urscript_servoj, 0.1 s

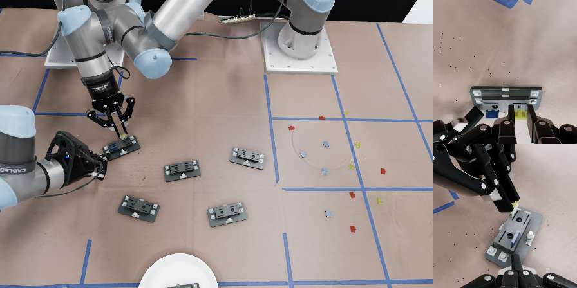R joints 80 -55 95 -87 -72 -162, 469 -239 20, -60 42 -68, 57 82 0, 0. L joints -145 -130 -88 -47 120 99, 400 -202 47, 44 23 -87, -46 89 0, 16. Camera 871 14 798, -50 6 -86, 2 100 6
servoj([1.3941, -0.9611, 1.6657, -1.5227, -1.2614, -2.8349]) # right
rq_move(255) # right
servoj([-2.5380, -2.2619, -1.5420, -0.8231, 2.0970, 1.7229]) # left
rq_move(208) # left

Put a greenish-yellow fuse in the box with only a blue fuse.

rq_move(254) # right
servoj([-2.5382, -2.2674, -1.5468, -0.8157, 2.0969, 1.7227]) # left
rq_move(254) # left
